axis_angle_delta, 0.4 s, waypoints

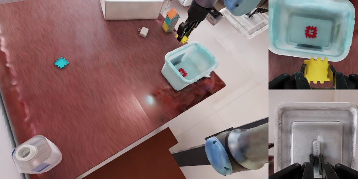R 511 35 282, 2 -1 -100, -96 -27 -1, 13. L 508 372 198, 0 0 -100, -35 94 0, 47. Camera 105 848 686, 38 -30 -88, -34 -93 17

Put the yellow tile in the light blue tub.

right gripper: 0.0
left position: -8.7 -4.8 -1.6; rotation: 0.00 -0.01 -1.00 5.8; gripper: 0.7
